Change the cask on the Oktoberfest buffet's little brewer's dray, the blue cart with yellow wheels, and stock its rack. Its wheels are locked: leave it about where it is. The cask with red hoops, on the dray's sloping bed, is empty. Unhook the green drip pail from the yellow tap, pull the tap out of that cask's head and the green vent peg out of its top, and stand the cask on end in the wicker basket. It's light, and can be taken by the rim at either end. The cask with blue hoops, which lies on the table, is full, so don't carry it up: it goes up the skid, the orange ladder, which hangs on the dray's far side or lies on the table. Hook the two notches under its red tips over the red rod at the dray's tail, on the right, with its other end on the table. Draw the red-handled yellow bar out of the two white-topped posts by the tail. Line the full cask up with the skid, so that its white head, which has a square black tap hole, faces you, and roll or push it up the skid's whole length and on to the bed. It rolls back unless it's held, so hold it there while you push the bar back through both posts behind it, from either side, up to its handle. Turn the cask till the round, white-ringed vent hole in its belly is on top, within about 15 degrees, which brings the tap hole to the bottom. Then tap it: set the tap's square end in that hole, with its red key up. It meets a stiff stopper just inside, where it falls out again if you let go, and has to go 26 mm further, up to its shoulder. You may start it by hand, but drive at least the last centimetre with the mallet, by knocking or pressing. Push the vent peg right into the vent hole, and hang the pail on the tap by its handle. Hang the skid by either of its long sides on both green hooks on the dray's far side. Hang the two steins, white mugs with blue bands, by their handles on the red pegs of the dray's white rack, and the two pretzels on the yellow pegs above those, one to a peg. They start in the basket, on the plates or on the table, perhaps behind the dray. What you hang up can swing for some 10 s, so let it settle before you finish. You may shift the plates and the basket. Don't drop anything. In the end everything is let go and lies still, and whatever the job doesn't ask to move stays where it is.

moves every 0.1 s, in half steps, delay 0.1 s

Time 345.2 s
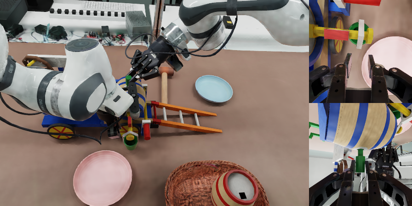C548 R492623384431558456556504417020e626551340 L485652349517599503518500402028e423516269

R500518500 L502474496
R500518500 L504484496
R500516500 L504490496
R500518500 L504492496
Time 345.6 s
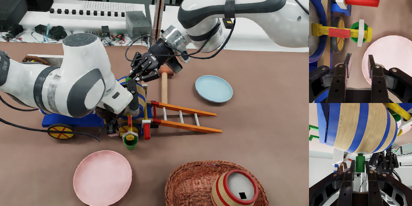C548 R492626384431558456556503417020e626552340 L485650349517599504518501402028e423515266

R500518500 L504492496
R502516500 L504492496
R502516500 L504492496
R502516500 L506492497
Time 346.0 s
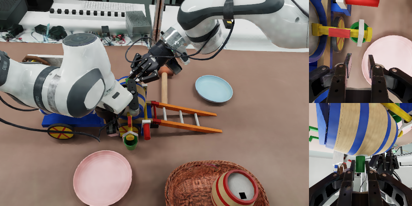C548 R492627384431557456556504417020e626553341 L485650348517598504519500402028e423515266

R502516500 L504494498
R502516500 L502494500
R502516500
R502516500
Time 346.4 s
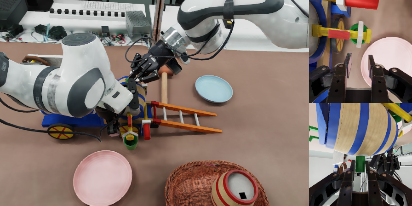C548 R492627384431557456556504417020e626553341 L485649348518598504519500402028e423515266

R502516500
R502516500
R502508500500500500517 L500498500500502498495
R500498498500500500517 L498498500500502500495
R500498498500500500517 L490482499497496506495
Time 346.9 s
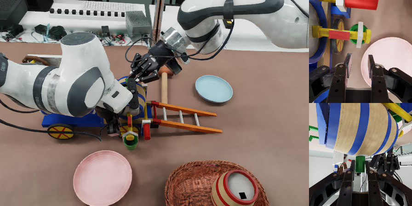C548 R492627384431557456556504417027e626553341 L485649348519598503518500402024e422516265

R500498498500500500510 L480468498493490511500
R517482508 L473440506492478521500
R532466519 L467420515491468529500
R552454529 L491414531495462530500
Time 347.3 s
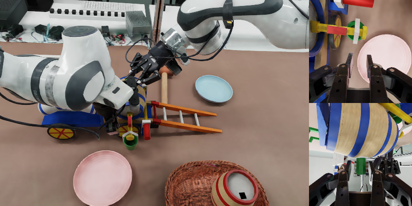C548 R492628385430557456555504417036e627553342 L483643346513599498524495403023e422516261

R570444530500498498500 L518420542499460530500
R567446518 L529444541502466524500
R581454511503496492500 L546460546504468518500
R596466505505496486500 L560470551505468514500
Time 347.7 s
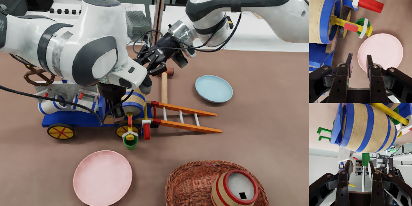C548 R499621393429556457554505416036e630550342 L486630350501600500541500409023e424516258

R610474504508496483500 L571474559505468514500
R622478505510496479500 L581480561505466510500
R628476507510496479500 L587484566507466507500
R630476508510496479500 L588488566508466503500
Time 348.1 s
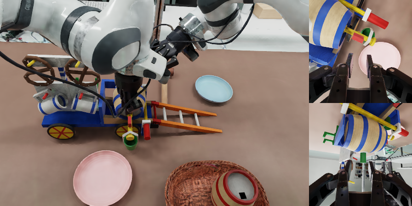C548 R510619397432561459555505416036e635544341 L495625355494600506554508416023e427516264

R603480497506496482500 L567496554504474500500
R603482497506496482500 L566498552504474498500
R606484499508496483500 L563500554508472499500
R616484504508496481500 L571500559512470499500
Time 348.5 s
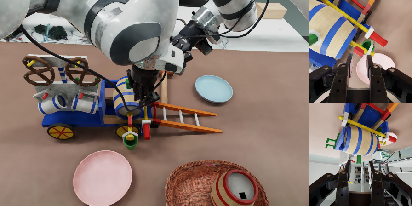C548 R522617400435566461555505417036e640539339 L503623360492599509564513425023e428516274

R597484499506498482500 L560500548508476497500
R600478501506498482500 L564504546509476493500
R606478501508498483500 L564506550511474493500
R616478504508498481500 L569506554513470491500
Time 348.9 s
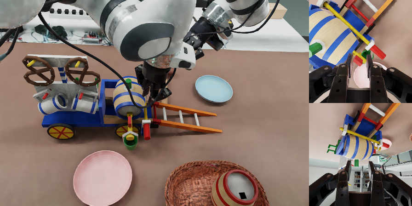C548 R532615404439570463556505417036e644536337 L509622365490598515573517434023e428517283

R599480499505498484500 L563508542509478491500
R600478499505498484500 L565512540509478489500
R606478501508498483500 L562516544511476489500
R616476506508498481500 L566518548515472489500
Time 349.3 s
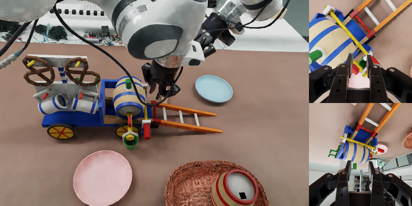C548 R543614408443575466556504417036e648532335 L515623369490598520580519443023e428519291

R597478499505498484500 L557516541511478489500
R599476499505498484500 L557522541511478487500
R604478501506498482500 L554528543513476485500
R616476504508498481500 L556530547518472483500
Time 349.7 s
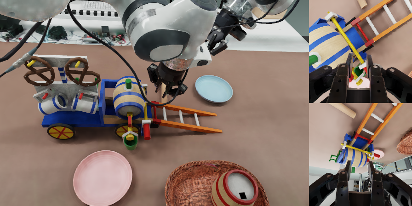C548 R554612411447579468556504417036e651530333 L520624373490596525586521454023e429521296

R597478499505498484500 L551528539513480485500
R599476499505500484500 L549534536513480485500
R602476501505500484500 L547538538516478483500
R614476504508500483500 L549544540518474481500
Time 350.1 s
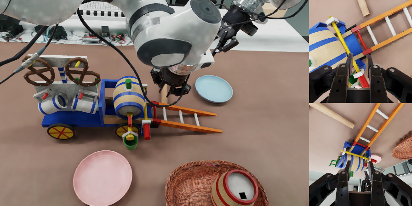C548 R565610415451582471556504418036e654528331 L523627376491595531591520465023e431523300

R595476498505498486500 L543538532514480483500
R599476499505498484500 L542546528514480481500
R602476499505500484500 L538552527514480481500
R614474504506500482500 L536562529518478480500
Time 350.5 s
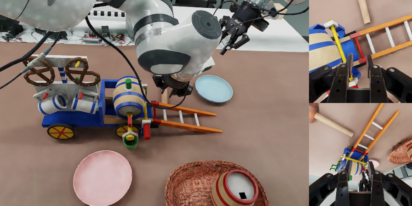C548 R576608419456586474557504418036e656527330 L526631379492592537596518476023e433524302

R595476496505500484500 L530554521512484483500
R599474497505500484500 L527562514512482481500
R600474499505500484500 L525566514514480479500
R612474502506500482500 L521576516518478478500
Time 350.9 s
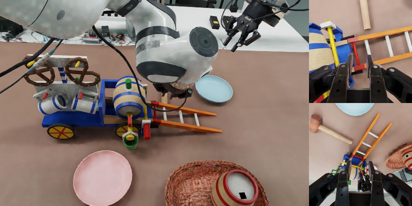C548 R587606423460589477557504418036e659525329 L527638382494590544598513487023e435526305

R593476496503500486500 L521564508512484481500
R597474497505500486500 L522572506512484479500
R600474499505500484500 L521578510514482477500
R599474499505500484500 L519580510514482475500
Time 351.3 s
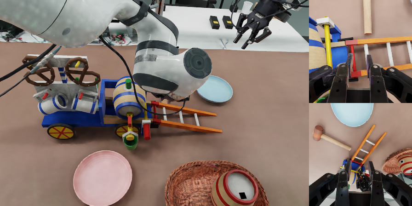C548 R598605426465591480557504418036e661524328 L527645384495586551600507498023e437528308

R591476494503500486500 L520590506510484479500
R575476491503500488500 L520588506508488481500
R563478488501500488500 L522582506505490484500
R556480485501500488500 L524574506503494484500
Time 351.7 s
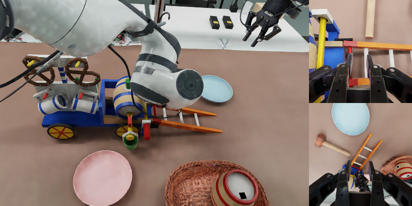C548 R607603429468593482557504418036e663524327 L526655386495583556600501507023e440531311

R548482484501500490500 L528562504501496486500
R540482483501502492500 L530554507501498488500
R536482481501502494500 L530548507499500490500
R534482481499502494500 L530546505499502490500
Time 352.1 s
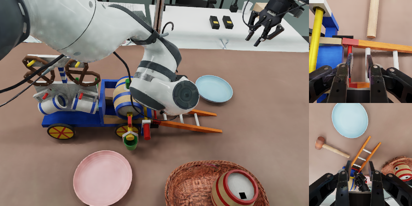C548 R609603429469594482557504418036e663524327 L525660387495582557600499509023e442534313

R532482481499500494500 L530546505499502490500
R532484479499500494500 L530546503499502490500
R530482479499500494500 L530548503499502490500
R530482481499502494500 L530544501497502490500
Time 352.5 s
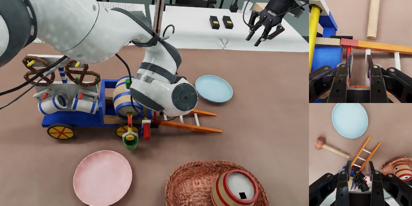C548 R609603429469593482558504418036e663524327 L525663388495581558600499509023e443536315

R530482481499502494500 L530540499497502490500
R530482481499502494500 L528534497497502490500
R530482481499502494500 L528530497499502490500
R530482481499502494500 L529528495499502492500
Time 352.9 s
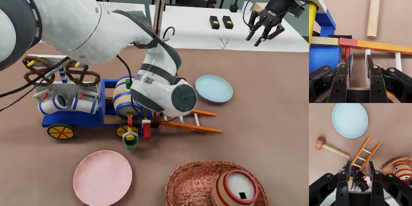C548 R610603429470594482558503418036e663523326 L526664389496582558600499510023e444536316

R526484482501502494500 L527528494499502492500
R517490485 L527528494499502492500
R507496487 L524528496499502492500
R503504490 L524528496499502492500
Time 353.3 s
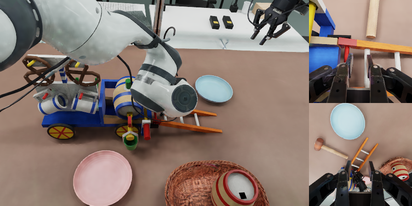C548 R613600428471594483558503418036e664522325 L526663389496582558600499509023e444536316

R501506494 L524528496499502492500
R498506496 L524528496499502492500
R498506496 L524528496499502492500
R498506496 L522528496497502492500
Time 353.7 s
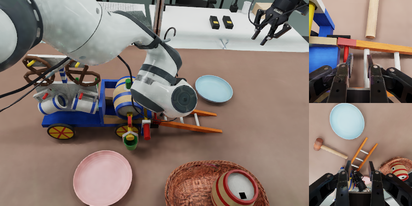C548 R613600427471594482558502418036e664522324 L527664388497581558600497509023e444537316

R498506496 L516522497497502494500
R498504496 L510512499
R498504498 L506502501
R498504498 L504496500
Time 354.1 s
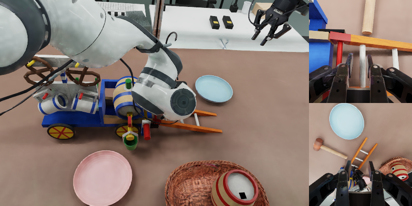C548 R613601427471594482558502418036e664522324 L529668388499582557600496509023e445539318

R498502498 L502496500
R498502498
R498502498
R498502498
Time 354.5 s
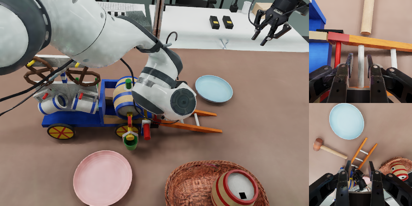C548 R613601427472594482558502418036e664522324 L529667388500582557600495508023e445539318

R498502498
R496502498
R496502498
hold
hold
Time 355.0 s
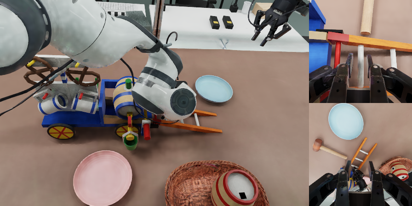C548 R613601427472594482557501418036e664522324 L529667388500582557600495508023e445539318

hold
R502500504
R502500504
R500500504
R500500504
R500502504
R500502504 L504508502
R500502504 L507514509
R500500504 L509520511500502502500
R500500504 L509522511
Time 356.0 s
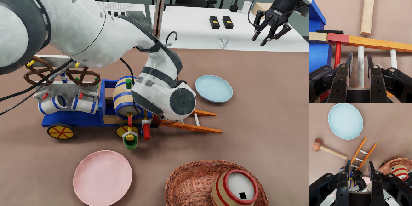C548 R613601427472594482557501418036e664522324 L529668388500582557600495508023e445539318

L511524515
L510524521
L510526523
L510526525
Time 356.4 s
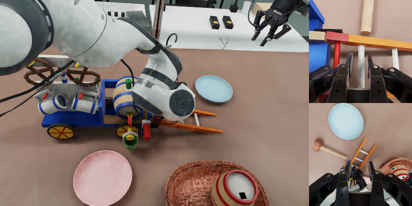C548 R613601427472594482557502418036e664522324 L529670389500582557600495507023e445540319

L510526523
L512522519
L513516515
L513512513
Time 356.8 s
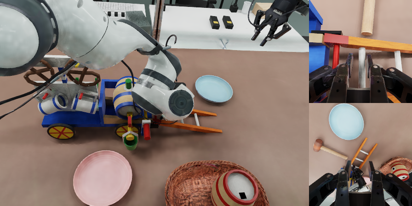C548 R613601427472594483557502418036e664522324 L529672391499582557600496507023e446542321

L511510511
L511510511
L511510509
L511510509
L511510509
L511510509
L509510509
L507508507
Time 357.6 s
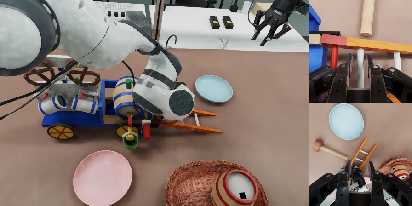C548 R613601427472594483557502418036e664522324 L530672392500582557600495508023e446543321

L506504505
L504500500
hold
L500496498
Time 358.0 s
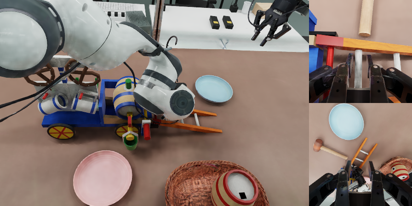C548 R613601427472594483557502418036e664522324 L531673392500582557600495508023e447544322

L498496500
L498496500
L498496500
L498496498
L498496498
L498496498
L498496498
L496496500
L496496500
L496496500
L494496499502500500477
L492496499502500500477
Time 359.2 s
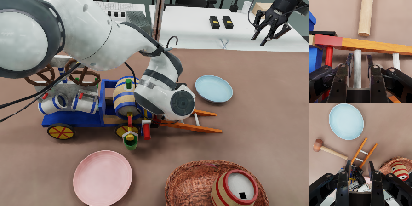C548 R613601427472594483557502418036e664522324 L531673392500582557600495507023e447544322

L492496497502500500478
L501494494500502498488
L499496494500500498488
L499496494500500498488
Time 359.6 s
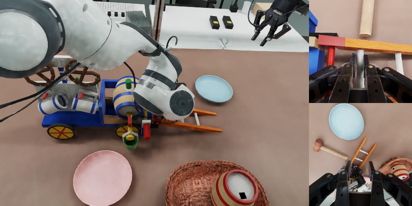C548 R613601427472594483557502418036e664522324 L530673393499582557600495508012e447544322

L499494494
L499496494
L499496494
L499496494
L499496494
L499494494
L499496494
L499496494
L499496494
L499496494
L499496494
L499496494
L499496494
L499496494
L498496496
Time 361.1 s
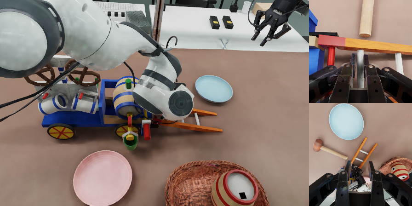C548 R613601427472594483557502418036e664522324 L530673392500582557600495507012e447544322

L498496498
L498496500
L498496502
L500496504
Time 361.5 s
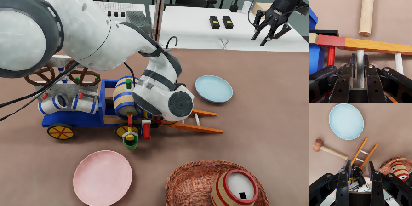C548 R613601427472594483557502418036e664522324 L530673391501582557600494507012e447543321

L498496504
L498498504
L500492504500500504490
L500488504499500506490
L500484504499500510490
L500480502499500512490
L502478502499500514490
L502480502499500514490
L502482502497500514490
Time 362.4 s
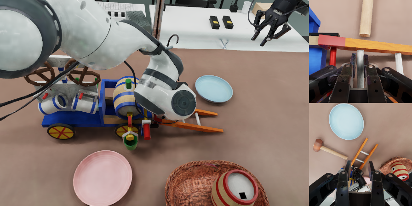C548 R613601427472594483557502418036e664522324 L530670391498582558600498507012e447542320

L502484504497500514490
L501484506497500514490
L501484506497500516490
L502486504495500516490
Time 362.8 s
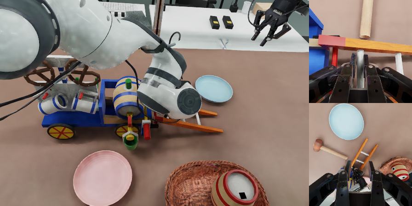C548 R613601427472594483557502418036e664522324 L530667391495581558600501507012e447541319

L502486504495500516490
L502486504495500514490
L502486504495500514490
L502490504495500512490
